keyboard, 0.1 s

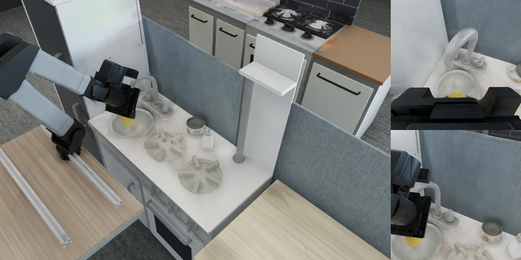R -238 744 832, 25 73 63, 92 3 -39, 43. Camera 796, 0 70 71, 100 0 0

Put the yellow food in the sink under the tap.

> d1 f8 w3 x15
